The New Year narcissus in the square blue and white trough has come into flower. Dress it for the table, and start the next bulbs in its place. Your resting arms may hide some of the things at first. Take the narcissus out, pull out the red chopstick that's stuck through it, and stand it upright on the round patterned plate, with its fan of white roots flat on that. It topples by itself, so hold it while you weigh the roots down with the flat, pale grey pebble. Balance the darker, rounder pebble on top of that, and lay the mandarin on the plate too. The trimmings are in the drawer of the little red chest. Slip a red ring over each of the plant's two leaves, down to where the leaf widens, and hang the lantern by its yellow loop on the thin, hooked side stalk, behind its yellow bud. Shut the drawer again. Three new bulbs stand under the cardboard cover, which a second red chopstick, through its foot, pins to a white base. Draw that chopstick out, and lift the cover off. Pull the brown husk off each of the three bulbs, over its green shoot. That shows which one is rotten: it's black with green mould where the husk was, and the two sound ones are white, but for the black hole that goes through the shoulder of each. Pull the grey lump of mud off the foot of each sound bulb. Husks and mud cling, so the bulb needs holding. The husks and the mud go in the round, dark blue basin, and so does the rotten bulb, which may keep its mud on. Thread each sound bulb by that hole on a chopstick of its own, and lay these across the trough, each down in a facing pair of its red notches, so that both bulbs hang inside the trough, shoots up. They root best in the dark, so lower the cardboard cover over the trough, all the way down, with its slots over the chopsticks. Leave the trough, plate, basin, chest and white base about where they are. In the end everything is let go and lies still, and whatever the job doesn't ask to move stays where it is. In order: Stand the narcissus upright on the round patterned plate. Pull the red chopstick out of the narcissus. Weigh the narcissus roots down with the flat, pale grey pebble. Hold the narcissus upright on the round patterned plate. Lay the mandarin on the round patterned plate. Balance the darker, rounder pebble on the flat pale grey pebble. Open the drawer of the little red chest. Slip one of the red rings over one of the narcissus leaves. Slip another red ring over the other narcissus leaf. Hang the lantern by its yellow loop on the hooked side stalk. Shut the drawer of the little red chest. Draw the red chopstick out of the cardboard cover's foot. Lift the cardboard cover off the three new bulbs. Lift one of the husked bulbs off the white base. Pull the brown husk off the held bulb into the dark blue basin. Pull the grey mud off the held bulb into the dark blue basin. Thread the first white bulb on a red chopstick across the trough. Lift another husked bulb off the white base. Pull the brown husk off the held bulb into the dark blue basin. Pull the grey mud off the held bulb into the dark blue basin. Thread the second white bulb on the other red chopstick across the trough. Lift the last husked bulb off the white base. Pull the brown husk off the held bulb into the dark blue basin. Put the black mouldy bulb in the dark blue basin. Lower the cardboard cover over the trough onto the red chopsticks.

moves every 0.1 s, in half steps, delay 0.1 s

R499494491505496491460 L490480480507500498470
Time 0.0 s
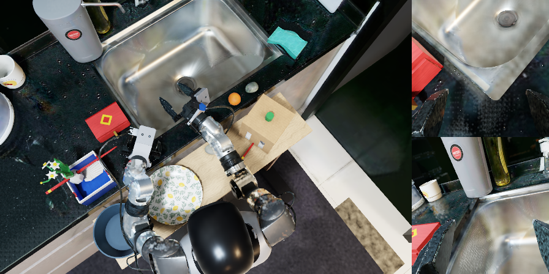C572 R472741367429486569564527572078e531747296 L455757335506561579595521477078e451749265

R496490482510492484460 L480460459513500494470
R495484473514488477462 L474442446520498492483
R496486482510492484481 L485456463515500493500
R495488479510492484493 L482460462515500495500
R495488477510492482500 L472458452515500493500
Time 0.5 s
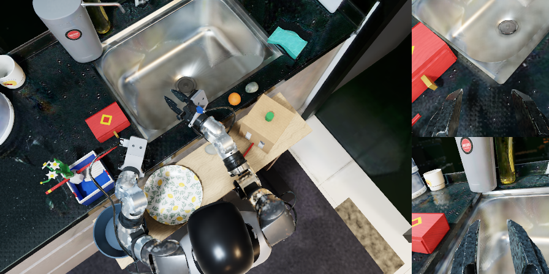C572 R471739363423490563562514577026e533748296 L451750326508553584596519479049e448750259

R497484473512490477500 L466452439519498494500
R498488482507494486500 L478462460515500495500
R497492480509494486500 L474466459514500496500
R493492476510492482500 L467468450515500495500
R493488472514490477500 L457464436517500495500
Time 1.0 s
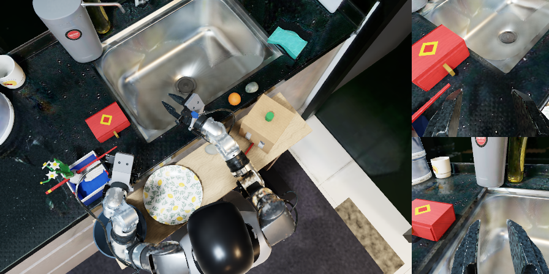C572 R469737358418496557558499582026e535748296 L445743315510544589597516481049e445750250

R498490482510494484500 L470468458514502496500
R495488479511494487500 L463472460513502498500
R492486474512492483500 L458480451512502496500
R490484469515490480500 L443482438515500495500
R493488478512494485500 L461480459511500498500
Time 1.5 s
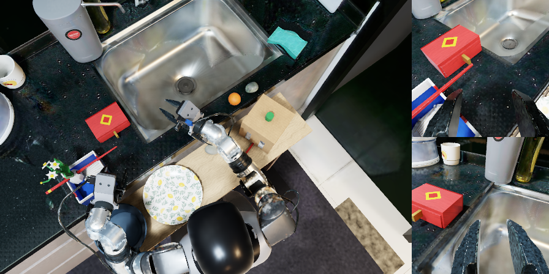C572 R468736352414504552550484585026e538748298 L436738304513535593597513481049e446751240

R489484477513494488500 L456484461511500498500
R486482474516494484500 L449492457510502495500
R486480468517492481500 L434494447511502493500
R490484480513496488500 L455494465508502494500e497486465
R488488479513496488500 L451496470508502494500e492482470
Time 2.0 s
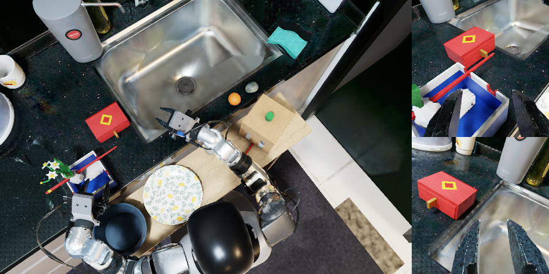C572 R465735345412510546541470586026e538746299 L425736295514526595598511482049e446751234

R483490475515494486500 L442496473512502491500
R480486467520492484500 L424496469514500490500
R488488481515496488500 L449498476509500493500
R488490481517496489500 L446498485508500490500e479468488
R483492477517496487500 L435496492508500488500e469454498
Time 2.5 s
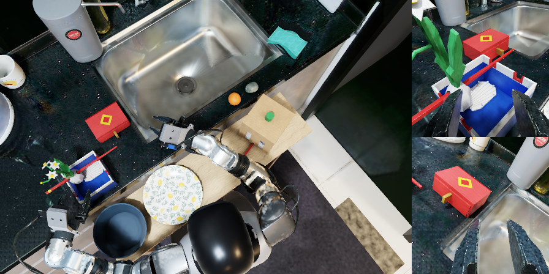C572 R461735338410516542532458585026e537745301 L413736291516518597598505483049e443747232

R476492471522492486500 L421498496510500482500
R486492485516496491500 L448504497507500486500
R478496479519494488500 L476506496503500492500
R468498472527490484500 L497506497
R461504467533486480500 L501496498e498484482
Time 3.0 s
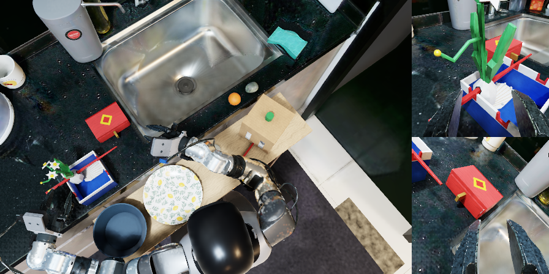C572 R455736330409520536519442579026e535742302 L403736290516512598599498484049e439740233

R460512469533486480500 L501492498e497482480
R460512475533484480500 L502492501
R460512482532484482500 L501490503
R462512487532482482500 L501492498
R466510494531484483500 L499492497
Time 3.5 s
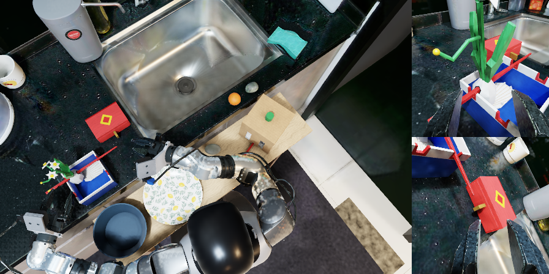C572 R446741322408528528496424565026e531737305 L403737290517512598599498484049e439739231

R477502500521490488500 L499492497
R481500506519492490500 L499492497e498484487
R481498506518490491500 L501492498e496484486
R480496508520490492500 L500492500
R486494510514494496500 L500490500
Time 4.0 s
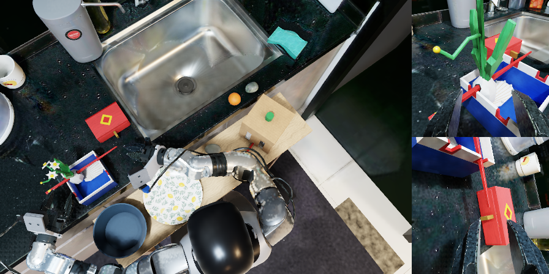C572 R441745320409535521480416551026e528733306 L403737290517513598599498484049e439738230

R488490511512496496500 L500490500
R486490510512494496500 L499490497
R485490512515494495500 L499490497
R485492512515494495500 L499490497
R489488513512496496500 L499492497
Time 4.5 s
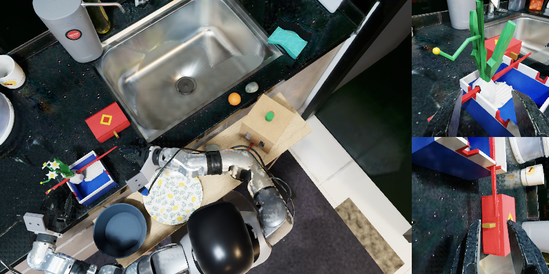C572 R438747319410539518470414541026e526730307 L403737290516512598599498484049e439738230

R493486514506500500500 L499492497e498484489
R495482515 L499490497e498484489
R497480516502504505500 L500492500
R497480516502504505500 L500490500
R497478514502504505500 L498490499
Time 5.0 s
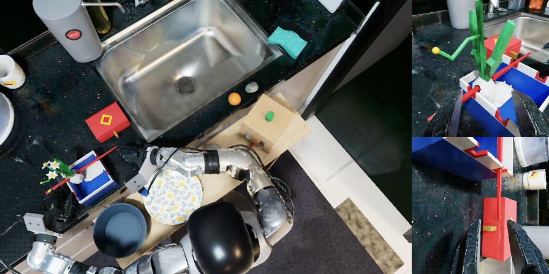C572 R438747319410541517467413538026e525729307 L403737290517513598599498484049e439737229

R498478516501506504500 L499490497
R498478516501506504500 L499492497
R497476514500504506500 L499490497
R495476513502504507500 L498490499
R496476511502504507500 L499492497
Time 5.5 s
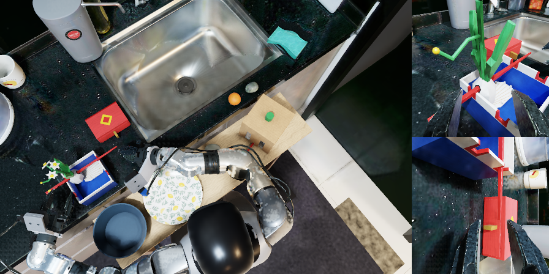C572 R438748319411541517467414538026e524729307 L403737290517513598599498484049e439737229

R497476514500504506500 L499492497
R497476514501504504500 L499490497
R497478514501504504500 L499492497
R499476515500504506500 L499492497
R498478516500504506500 L499490497
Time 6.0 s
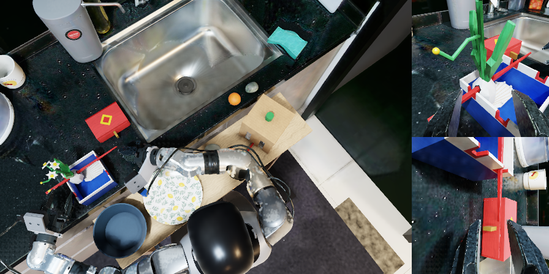C572 R438747319411541517467413538026e524729307 L403737290517513598599498484049e439737229

R497478514500504506500 L499490497
R497478514500504506500 L499492497
R498478516500506506500 L499492497
R498478516500506506500 L499492497
R498478516500506506500 L499492497
R497478514500504506500 L499492497
R497478514500504506500 L498492499
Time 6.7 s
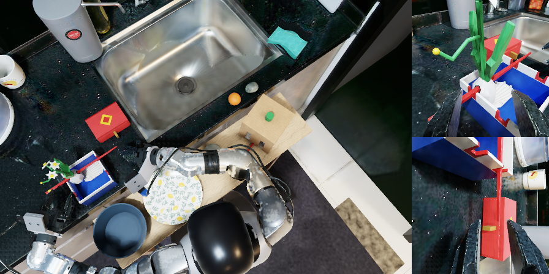C572 R438747319410541517468413538026e524729306 L403737290517513598599498483049e439736229

R498482512 L498492499
R498484512 L498496499
R498484512 L500496500
R474492520501506504500 L502508518
R450496529500510506500 L503518533499502502500
R459498532500510506500 L507520530
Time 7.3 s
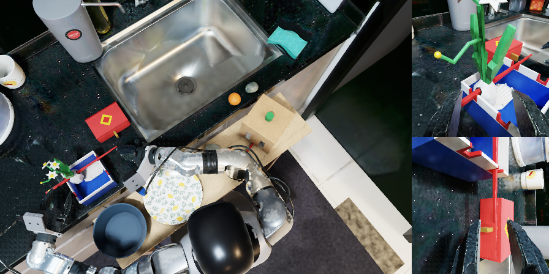C572 R433747320410539518469413538026e522728305 L403736293517511598599499483049e438737230

R474500533499508504500 L504526531
R481500525499506504500 L505528534
R481498517 L505522534
R492494516 L503518529
R497490514 L502514526
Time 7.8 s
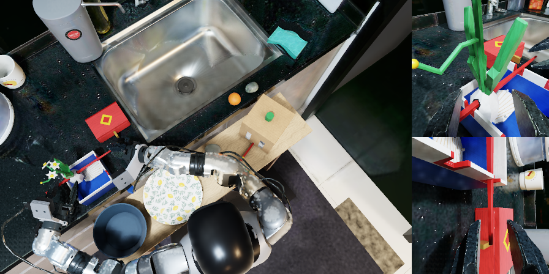C572 R429749323410539521471412539026e515727301 L405740299518512598598499482049e438739234

R497488509 L502510524
R497488508 L503510520
R498488506 L503510516
R498488506 L503510516
R498488506 L504508518
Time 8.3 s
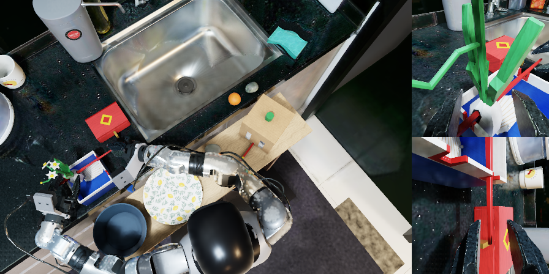C572 R428749323410538521471412539026e515727301 L405741303518512598598499482049e438739236

R498488506 L502506518
R498488506 L502506511
R500488506 L500506506
R500492506 L501506503
R501496504 L501504503
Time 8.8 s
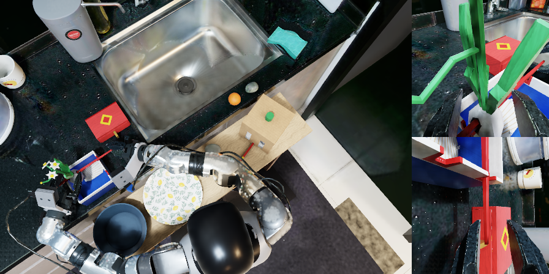C572 R428748324410538521472412539026e515727301 L405741305518512598598499482049e438739237

R499496504
R499496502
R501496503
R499496502
hold
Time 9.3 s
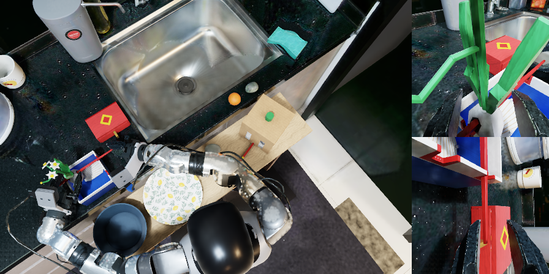C572 R428748324410538521472412539026e515726301 L405742306518513598598499483049e438739238

hold
R501498503
hold
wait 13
L500500500500500500460
R498502499 L500500500500500500460
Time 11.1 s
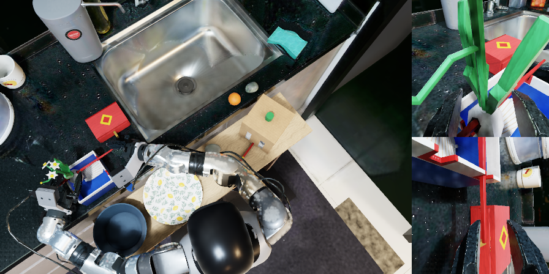C572 R428747324410537521473412539026e515726301 L406742306518513598598499482034e438740238

L500500500500500500466
L500500500500500500474
L500500500500500500474
L500500500500500500475
hold
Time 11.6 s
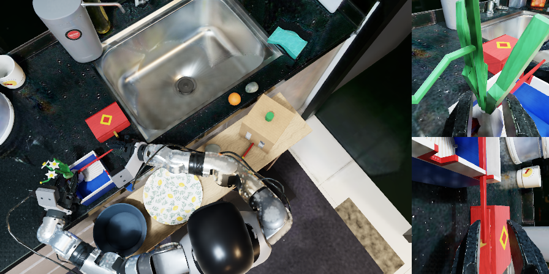C572 R428748324410537522473412539026e515726301 L406742306518513598598499482026e438740238

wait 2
R501504496501498498500
R501508490501496496500
R500512487501494496500
R501510490501496496500
R501508496
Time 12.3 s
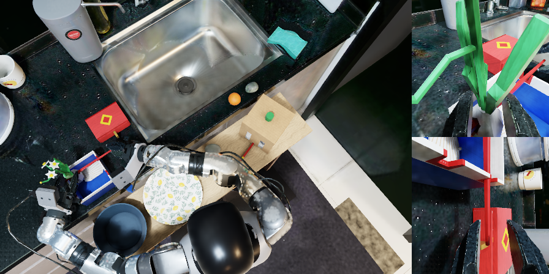C572 R428748322410538520471412538026e515726301 L406742306518513598598499482026e438740238

R503508499
R503506499
R503506499
R503506499
R503506499
R502506501
R502506501
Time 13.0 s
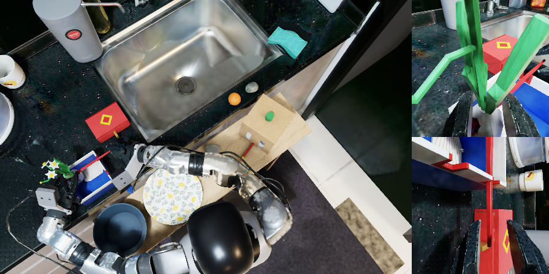C572 R428749322410539519471412538026e515727301 L406742306518513598598499482026e438740238

R502504501
R502504501
R502504501
R502504501
R502504501
R502504501
R502504501
R502504501
R502504501
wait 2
R501500503500500500474
R501500503500500500474
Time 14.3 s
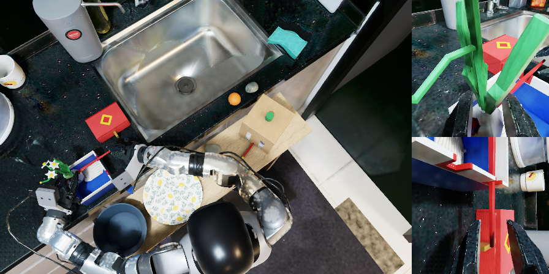C572 R428749322410539519470412538013e515727301 L406742306518513598598499482026e438739238

R500500500500500500488
hold
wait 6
R500484500 L498484499
R500466500 L498468499
R501448498 L501450498
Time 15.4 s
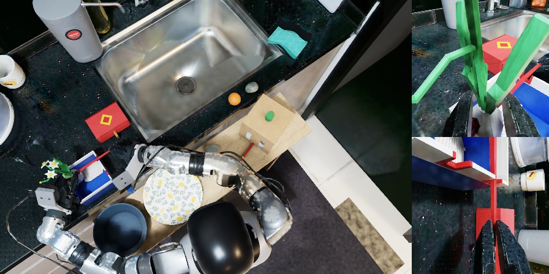C572 R429748322410540519469413539004e515726302 L405741306517515597598498483026e437738237

R500434500 L503434497
R501424496 L506426496
R503422497 L506426496
R504420499501502504497 L506424494
R503420497 L505428493
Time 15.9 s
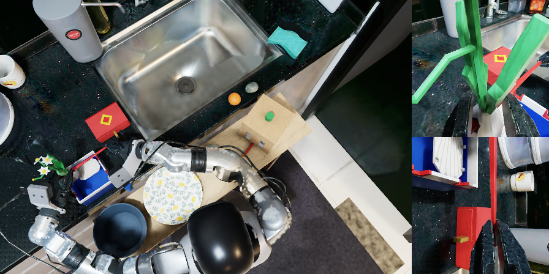C572 R429735322410540519469413538004e516721304 L406728305518515597598499482026e435733236

R501444498 L504450495
R500468500 L503474497
R499482502 L501490498
R497482501 L501488498
R497484501 L501490498
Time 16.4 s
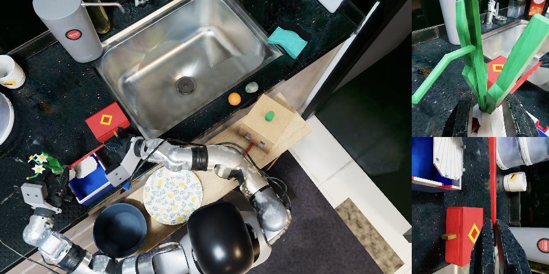C572 R430730321410540520470413538004e516718305 L406723305517515597599499483026e435730236

R497484501 L501490498
R497484501 L501490498
R497484501 L501490498
R497486501 L501490498
R499490502 L501494498
R499494502
R499496502
